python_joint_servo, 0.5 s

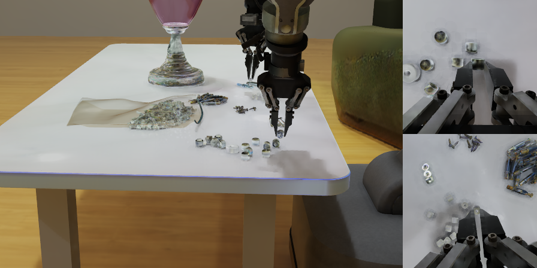R joints -72 47 2 103 -18 -26 -51, 262 -144 55, 8 41 -91, 99 -16 1, 8. L joints 40 -21 47 -101 -2 12 31, 212 268 38, 0 -32 -95, -100 3 -1, 14. Camera 286 1347 365, 6 -95 -30, -100 -7 0
right.servo_j([-1.252, 0.828, 0.030, 1.798, -0.311, -0.446, -0.882])
right.gripper.move(0.008)
left.servo_j([0.692, -0.372, 0.828, -1.755, -0.035, 0.204, 0.547])
left.gripper.move(0.014)

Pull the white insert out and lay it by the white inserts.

right.servo_j([-1.221, 0.859, 0.001, 1.677, -0.336, -0.410, -0.860])
right.gripper.move(0.020)
left.servo_j([0.750, -0.423, 0.782, -1.686, 0.002, 0.192, 0.551])
left.gripper.move(0.026)
